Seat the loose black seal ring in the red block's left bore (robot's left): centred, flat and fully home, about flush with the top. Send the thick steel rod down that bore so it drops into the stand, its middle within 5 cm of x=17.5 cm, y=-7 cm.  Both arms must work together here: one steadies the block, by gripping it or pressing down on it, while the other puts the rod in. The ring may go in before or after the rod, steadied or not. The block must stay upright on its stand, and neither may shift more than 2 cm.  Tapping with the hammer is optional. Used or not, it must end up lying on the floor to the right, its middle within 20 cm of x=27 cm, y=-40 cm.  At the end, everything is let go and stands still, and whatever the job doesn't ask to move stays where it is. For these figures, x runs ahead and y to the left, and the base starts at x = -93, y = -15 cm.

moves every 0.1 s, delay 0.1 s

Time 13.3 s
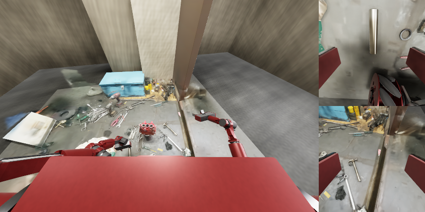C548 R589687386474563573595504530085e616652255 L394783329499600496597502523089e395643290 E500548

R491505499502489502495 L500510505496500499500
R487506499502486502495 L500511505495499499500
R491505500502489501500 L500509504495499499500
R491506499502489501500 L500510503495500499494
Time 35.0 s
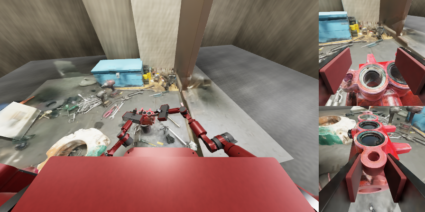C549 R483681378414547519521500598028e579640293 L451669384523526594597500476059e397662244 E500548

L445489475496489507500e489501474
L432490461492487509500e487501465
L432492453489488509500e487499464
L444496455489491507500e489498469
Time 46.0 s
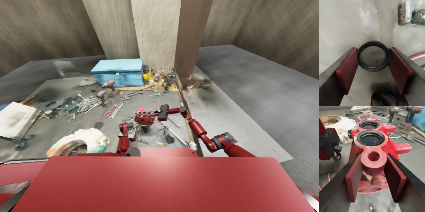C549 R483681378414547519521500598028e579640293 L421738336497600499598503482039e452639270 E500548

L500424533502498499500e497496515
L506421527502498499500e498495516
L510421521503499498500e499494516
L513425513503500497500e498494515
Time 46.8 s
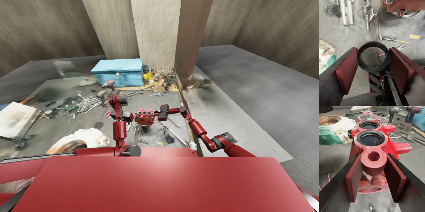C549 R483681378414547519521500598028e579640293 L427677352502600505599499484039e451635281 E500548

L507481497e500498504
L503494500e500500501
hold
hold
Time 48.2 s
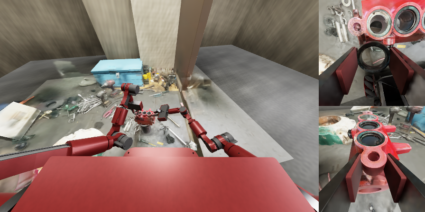C549 R483681378414547519521500598028e579640293 L446669374503600503598498478039e435629301 E500548

L500505507496498503500e484490516
L499502503e494496506
hold
hold
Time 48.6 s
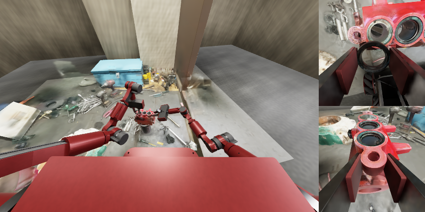C549 R483681378414547519521500598028e579640293 L447670377500600499598500480039e429625307 E500548

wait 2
L501502502
L502504503
L502504503
L502504503
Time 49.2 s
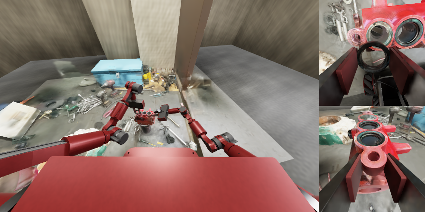C549 R483681378414547519521500598028e579640293 L447671377499600499598500480039e429625307 E500548

L501503502
L501502502
L501503502
L501503502
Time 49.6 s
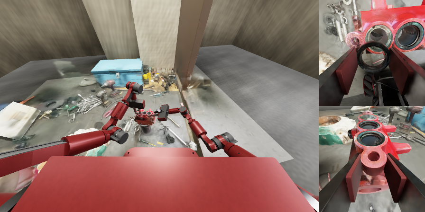C549 R483681378414547519521500598028e579640293 L448672378499600499598501480039e429624308 E500548

L501503502
L501502502
L501502502
L501502502
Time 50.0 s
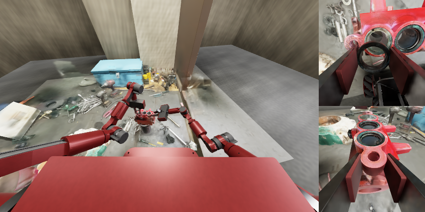C549 R483681378414547519521500598028e579640293 L448673379499600499598501480039e429624308 E500548

L501502501
L501502501
L501502501
L501502501
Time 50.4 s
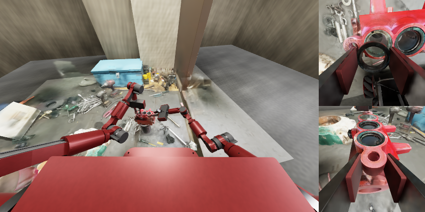C549 R483681378414547519521500598028e579640293 L448674380499600499598501480039e429623309 E500548

L501502502
L501503502
L501503502
L500502501
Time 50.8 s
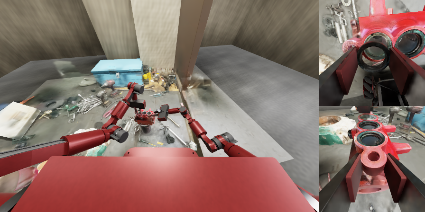C549 R483681378414547519521500598028e579640293 L449675381499600499598501480039e429623309 E500548

hold
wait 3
L501501501
L502502501
L502502501
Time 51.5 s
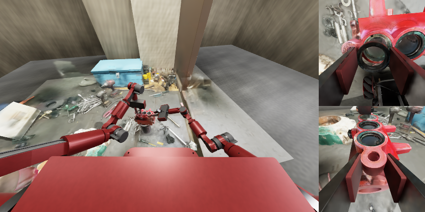C549 R483681378414547519521500598028e579640293 L449675381499600499598501480039e429623309 E500548

L503502501
L502502501
L502502501
L502502501
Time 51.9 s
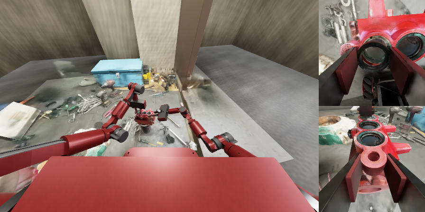C549 R483681378414547519521500598028e579640293 L449676381499600499598501480039e429623309 E500548

hold
hold
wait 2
L501502501
L502503501
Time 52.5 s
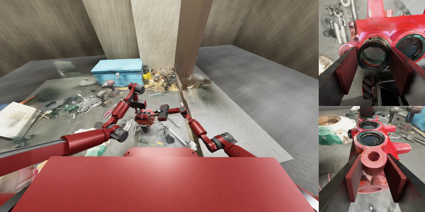C549 R483681378414547519521500598028e579640293 L450677382499600499598501480039e430622309 E500548

L503503501
L502503502
L501502501
L501501500
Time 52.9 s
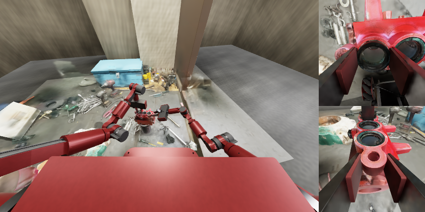C549 R483681378414547519521500598028e579640293 L451678382499600499598501480039e430622310 E500548

R500501500500500500523 L501501500500500500514
R500501500500500500523 L501501500500500500514
R500500500500500500506
hold
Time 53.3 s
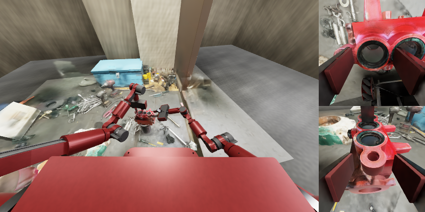C549 R483681378414547519522501598051e579640293 L451678382499600499598501481053e430622310 E500548

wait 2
R501498500 L500497500
R501496500 L500493499
R502495500 L499491498
R503493499 L499490496
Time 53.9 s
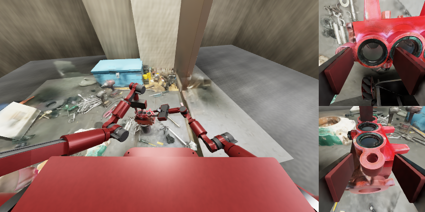C549 R483680378414547519522501598051e579640293 L451676382499600499598501481053e430621310 E500548

R505492499 L499490495
R506492499 L499491494
R507492498 L498491492
R508491498 L498490491
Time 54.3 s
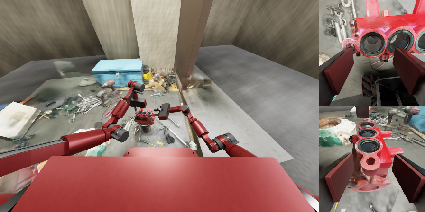C549 R485676378414547519522501597051e581641293 L451671380499600499598500481053e431622309 E500548

R505495499 L499495494
R506495499 L499495494
R508492498 L498492491
R507493499 L499494492
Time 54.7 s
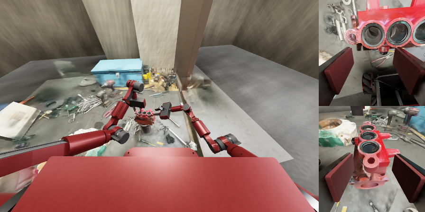C549 R488673378414547519522501598051e584642292 L450667377499600499598500481053e431623308 E500548

R503498499 L500499497
hold
hold
hold
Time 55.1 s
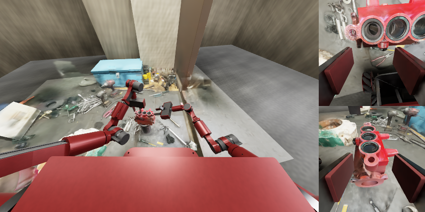C549 R489671377414547519522500598051e585642292 L450666375499600499598500481053e432624307 E500548

hold
hold
hold
hold
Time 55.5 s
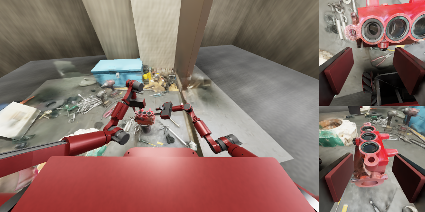C549 R489671377414547519522501598051e585642292 L450666375499600499598500481053e432624307 E500548

hold
hold
hold
hold
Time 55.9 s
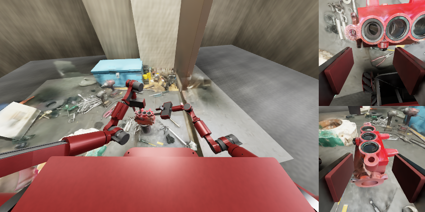C549 R489671377414547519522501598051e585642292 L450666375499600499598500481053e432624307 E500548

hold
hold
hold
hold
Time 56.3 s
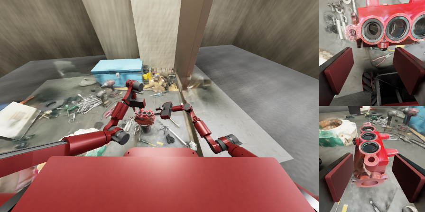C549 R489671377414547519522501598051e585642292 L450666375499600499598500481053e432624307 E500548

done
